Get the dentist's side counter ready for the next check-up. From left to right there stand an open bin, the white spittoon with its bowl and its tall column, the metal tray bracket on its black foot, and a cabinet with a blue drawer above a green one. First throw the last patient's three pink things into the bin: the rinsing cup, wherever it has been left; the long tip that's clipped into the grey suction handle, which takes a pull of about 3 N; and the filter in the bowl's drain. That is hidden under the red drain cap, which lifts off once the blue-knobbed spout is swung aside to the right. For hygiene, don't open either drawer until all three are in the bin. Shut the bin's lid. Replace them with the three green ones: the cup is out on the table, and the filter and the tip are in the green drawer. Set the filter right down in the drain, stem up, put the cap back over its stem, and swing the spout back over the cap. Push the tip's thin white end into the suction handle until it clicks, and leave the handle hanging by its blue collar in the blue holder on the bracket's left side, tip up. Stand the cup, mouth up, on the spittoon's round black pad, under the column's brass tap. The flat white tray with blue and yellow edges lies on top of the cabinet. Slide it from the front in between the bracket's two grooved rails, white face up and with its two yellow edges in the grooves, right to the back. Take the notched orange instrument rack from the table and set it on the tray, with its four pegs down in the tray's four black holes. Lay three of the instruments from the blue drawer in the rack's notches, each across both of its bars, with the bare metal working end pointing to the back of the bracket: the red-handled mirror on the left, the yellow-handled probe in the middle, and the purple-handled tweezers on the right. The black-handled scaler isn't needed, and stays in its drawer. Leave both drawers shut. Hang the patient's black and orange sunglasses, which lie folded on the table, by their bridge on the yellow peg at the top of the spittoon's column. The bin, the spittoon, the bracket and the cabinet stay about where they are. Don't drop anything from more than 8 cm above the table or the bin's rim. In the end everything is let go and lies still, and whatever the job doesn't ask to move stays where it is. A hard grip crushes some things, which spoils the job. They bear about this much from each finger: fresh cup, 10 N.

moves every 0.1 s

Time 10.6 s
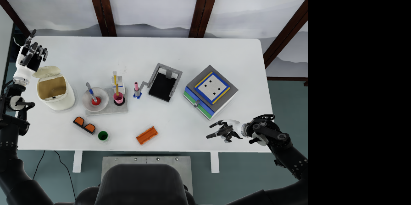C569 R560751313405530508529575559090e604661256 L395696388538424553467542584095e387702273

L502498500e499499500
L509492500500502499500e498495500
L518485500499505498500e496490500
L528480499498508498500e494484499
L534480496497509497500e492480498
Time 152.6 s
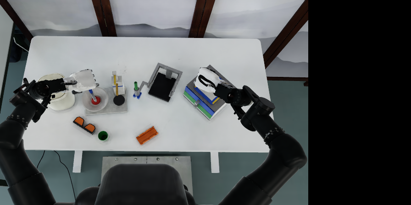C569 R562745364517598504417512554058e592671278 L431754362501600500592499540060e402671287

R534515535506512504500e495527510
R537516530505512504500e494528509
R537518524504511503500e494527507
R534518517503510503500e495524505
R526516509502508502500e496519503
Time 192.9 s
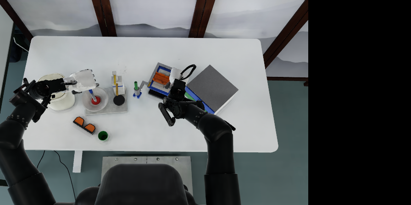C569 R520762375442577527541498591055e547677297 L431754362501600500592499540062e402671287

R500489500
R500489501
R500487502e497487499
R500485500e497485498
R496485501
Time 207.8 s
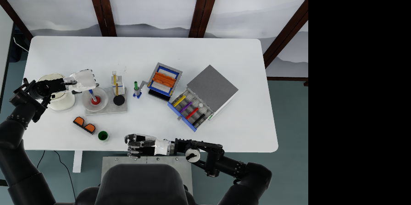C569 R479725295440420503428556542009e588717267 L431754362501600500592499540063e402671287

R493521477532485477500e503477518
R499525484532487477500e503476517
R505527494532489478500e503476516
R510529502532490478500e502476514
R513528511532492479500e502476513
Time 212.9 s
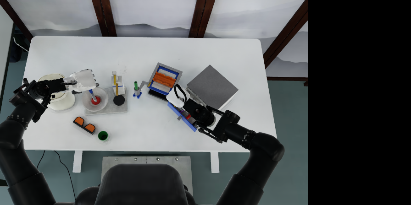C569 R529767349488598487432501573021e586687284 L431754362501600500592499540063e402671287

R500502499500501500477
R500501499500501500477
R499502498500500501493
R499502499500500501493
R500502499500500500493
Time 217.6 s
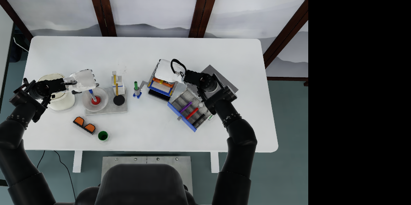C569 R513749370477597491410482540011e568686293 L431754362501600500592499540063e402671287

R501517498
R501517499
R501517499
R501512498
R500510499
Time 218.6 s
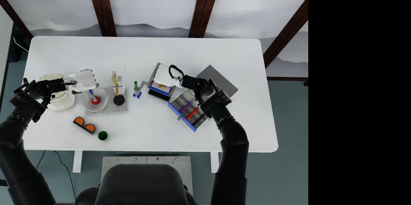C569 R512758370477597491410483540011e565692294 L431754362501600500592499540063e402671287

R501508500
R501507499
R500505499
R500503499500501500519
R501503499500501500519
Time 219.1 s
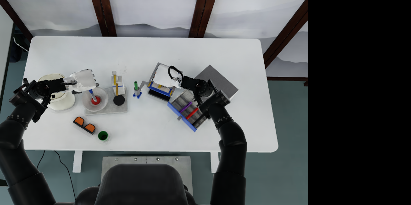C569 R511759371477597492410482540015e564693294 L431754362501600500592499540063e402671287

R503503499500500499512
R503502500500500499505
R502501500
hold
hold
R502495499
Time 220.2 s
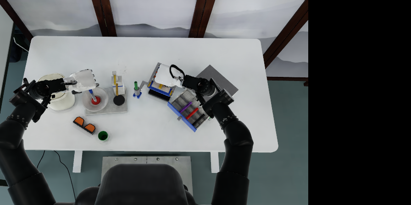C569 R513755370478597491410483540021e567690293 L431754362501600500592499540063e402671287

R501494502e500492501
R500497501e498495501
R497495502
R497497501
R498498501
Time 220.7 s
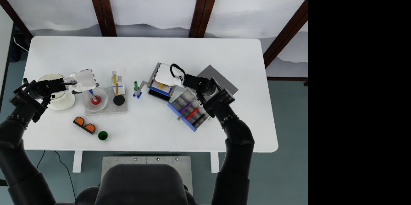C569 R513754370478597491410483540021e567688294 L431754362501600500592499540063e402671287

hold
hold
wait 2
R501500500e501499500
R503501499500502499500e504497499
R505501498500504498500e508493498
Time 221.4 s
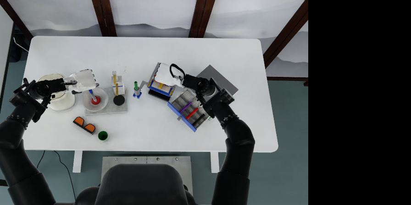C569 R513755370478597492411484542021e568687293 L431754362501600500592499540063e402671287

R510502496500506497500e512490497
R514502494501508497500e515487495
R519503491501509496500e518485494
R523503488500510495500e519484492
R526504484500511494500e519483491
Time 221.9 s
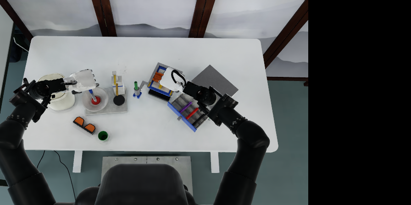C569 R522757365485599495417490556021e575681291 L431754362501600500592499540063e402671287

R528505480501511494500e519482489
R529503477501510494500e519483488
R530502476501510494500e519484488
R529501475501510494500e517486488
R525500476501508495500e515488488
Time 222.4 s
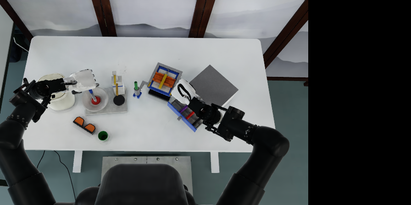C569 R536760353496600499428498569021e584673286 L431754362501600500592499540063e402671287

R520498479501506496500e512490490
R516498484501505497500e509492492
R510498490500503498500e506495495
R505499496e503498497
R502499499
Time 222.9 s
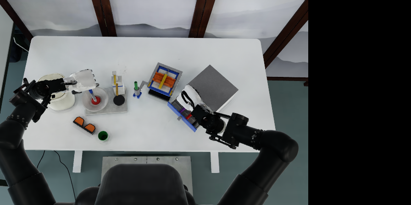C569 R541759347500600499432501573021e587671283 L431754362501600500592499540063e402671287

hold
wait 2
R500506500
R500512499
R499516498
R500516498
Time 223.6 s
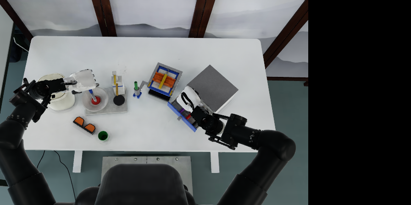C569 R541763348500600500432500574021e586673284 L431754362501600500592499540063e402671287

R500510499
R500509498
R500510499
R500509498
R500506499
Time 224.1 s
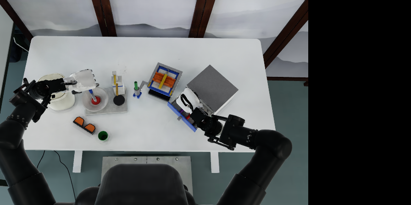C569 R541766347500600500433500574021e586675285 L431754362501600500592499540063e402671287

R500504499
R500503499500499500476
R500502499500499500476
R500502499500500500493
R500502499500500500493
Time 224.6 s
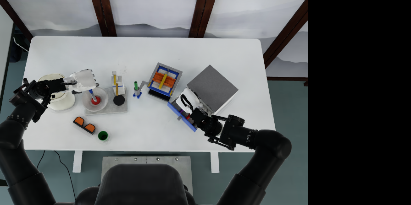C569 R541767347500600500432500573011e585675285 L431754362501600500592499540063e402671287

R500502499500500500493
hold
R500501499
R500495499
R500489499
R501486501
R501483503
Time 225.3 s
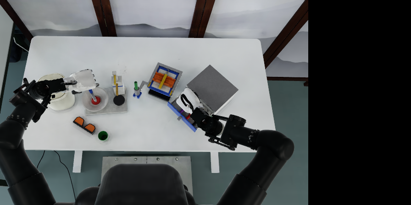C569 R541764346500600499432501573011e586674284 L431754362501600500592499540063e402671287

R500482503
R500482503
R500489503
R500494503
R500496502
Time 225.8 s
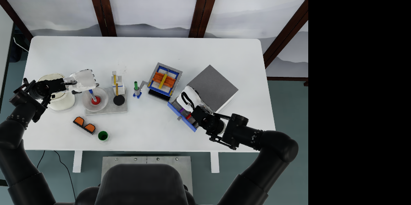C569 R541760347500600499432501573011e587671283 L431754362501600500592499540063e402671287

R500496502
R500497502
R500497502
R500498501
R500498501
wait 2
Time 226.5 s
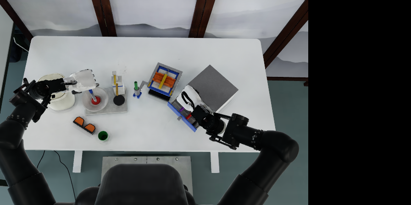C569 R541759347500600500432500573011e587671283 L431754362501600500592499540063e402671287

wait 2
R497499503500499501493e499501501
R489496512501496502493e497505503
R479493523503492504493e495510506
R473492529504489506493e492515508
R471492532505488506493e490519510
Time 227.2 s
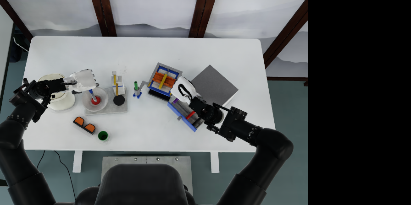C569 R532754358492600505424491564011e585675285 L431754362501600500592499540063e402671287

R472492533505487505493e489523510
R477495529503486504493e488526509
R486500524502488503493e488526508
R494506519501490502493e488526506
R499511513500492501493e488525505
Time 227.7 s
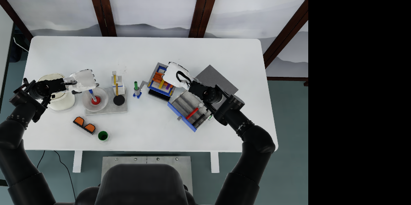C569 R523750372484598509412482544011e580686288 L431754362501600500592499540063e402671287

R504514508499494500493e490521503
R505514503498496499493e492517502
R504511501e495511501
R501508499e497505500
R499504499
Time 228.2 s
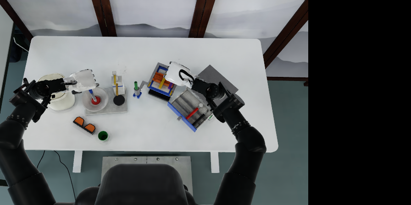C569 R525753374484599507410483541011e577692289 L431754362501600500592499540063e402671287

R499502499
R500502499
R500502499
R500502499
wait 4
R499505500
R498509500501499500493
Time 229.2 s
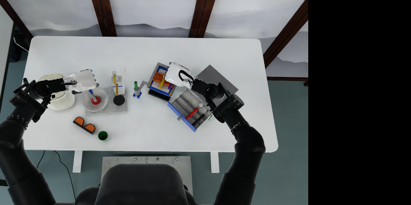C569 R525755374484598507410483540011e576693289 L431754362501600500592499540063e402671287

R497511500
R498509500
R499507500
R499506500
R499506500
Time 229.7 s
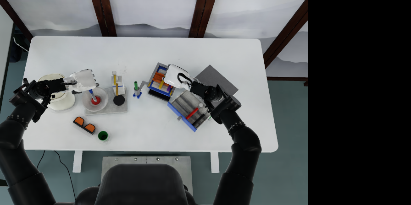C569 R524759373484598507410483540011e575695290 L431754362501600500592499540063e402671287

R499506500
R500504500
R500502500
R500501501501500499519
R500501501501500499519
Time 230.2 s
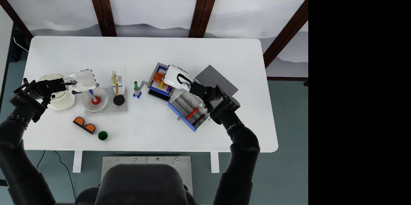C569 R524760374485598508410483540015e574696290 L431754362501600500592499540063e402671287

R499501499500500500512
hold
hold
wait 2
R502494500
R503488500
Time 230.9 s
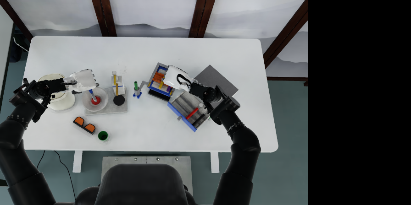C569 R524760373485599508410483540020e575695289 L431754362501600500592499540063e402671287

R503483501
R503482501
R502489500
R501495501
Re498495502
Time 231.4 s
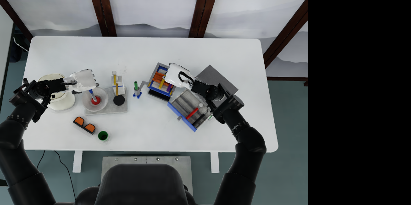C569 R525755373484599507410483540020e577692289 L431754362501600500592499540063e402671287

Re498495502
R499496502
R499497501
hold
hold
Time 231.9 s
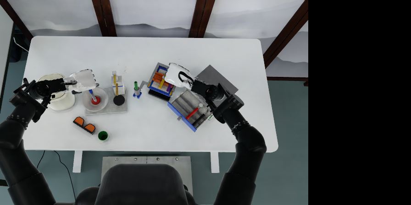C569 R525755373485598508410483540020e577691289 L431754362501600500592499540063e402671287

hold
hold
hold
R501500499e501499500
R503502497499502500500e505499498
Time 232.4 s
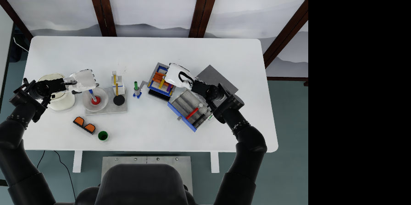C569 R525755373485598508410483540020e578691289 L431754362501600500592499540063e402671287

R507503493498506500500e511498495
R512506487496508500500e517497491
R518509481496509500500e521496488
R521509477496511499500e524494485
R524510471495512497500e525493483
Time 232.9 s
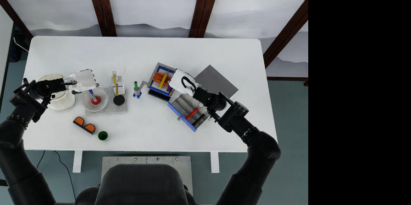C569 R531757365486599505418486555020e586688284 L431754362501600500592499540063e402671287

R525509468495512497500e525493481
R527508465496511496500e524492479
R527506463496510495500e523492478
R525504463497509494500e520492479
R523502466498508494500e517492480
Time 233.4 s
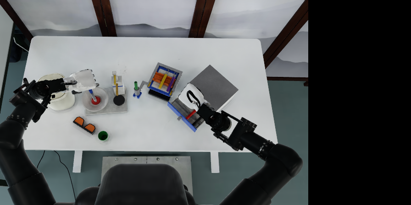C569 R543759348495600501428496569020e597685274 L431754362501600500592499540063e402671287

R519501470498506495500e514493483
R514500477498505496500e510495487
R509501485499503498500e506497492
R504501494e503499496
R502501498
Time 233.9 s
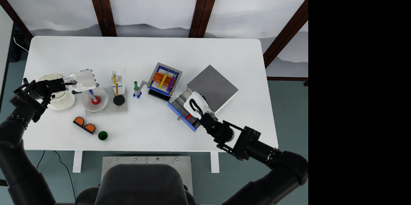C569 R548759340500600500432500574020e601683270 L431754362501600500592499540063e402671287

hold
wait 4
R500507499
R500513499
R500517499
R499515499
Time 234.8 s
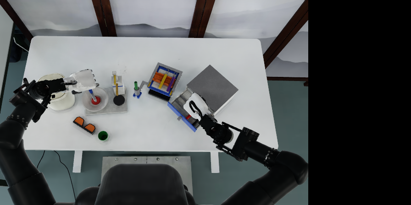C569 R548763340500600500432500574020e600685270 L431754362501600500592499540063e402671287

R499513499
R499512499
R499508500
R499505500
R499502500500500500477
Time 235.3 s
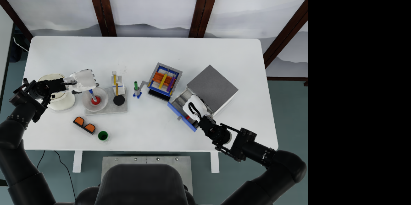C569 R548767340500600500432500574016e599687271 L431754362501600500592499540063e402671287

R500501500500500500477
R500501500500500500493
R500501500500500500493
R500501500500500500493
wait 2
R500494499
R500488499
R500485501
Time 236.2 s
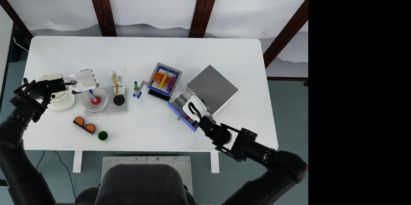C569 R548765339500600499432501574011e600686271 L431754362501600500592499540063e402671287

R500484503
R500483502
R500484502
R501484502
R501483502
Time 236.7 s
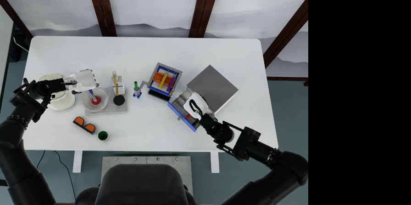C569 R548759339500600499432501574011e601682269 L431754362501600500592499540063e402671287

R500481502
R500485502
R500492502
R500496501
R500497501
R500497501
R500497501
R500497501
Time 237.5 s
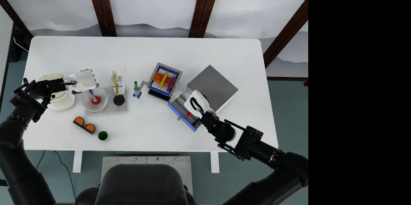C569 R548755340500600500432500574011e601680268 L431754362501600500592499540063e402671287

R500498501
hold
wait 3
R499500502e499500501
R497500507500499500493e497502505
R492500515501497500493e493504510
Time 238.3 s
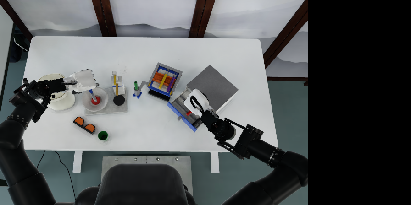C569 R547754342500600500432500573011e600681270 L431754362501600500592499540063e402671287

R487500523502496501493e489506515
R482500529503495501493e485507519
R479500533503494501493e482509522
R474499535503493501493e478510523
R471498536504492500493e475510524
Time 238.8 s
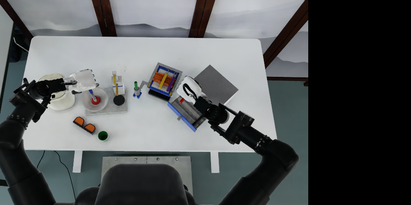C569 R539754357499600505425496566011e592684279 L431754362501600500592499540063e402671287

R467498535504491500493e471510525
R466498534503491500493e468510524
R465498532502491499493e465510523
R464499528502491498493e463509521
R463499524502491498493e463509518
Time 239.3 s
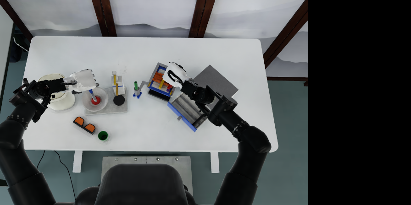C569 R524753374500600509416495554011e577689290 L431754362501600500592499540063e402671287

R464499520502492498493e463508515
R467501515501493498493e464507512
R469501511500493498493e466506510
R473501508500493498493e468505507
R476502505500494498493e472504505
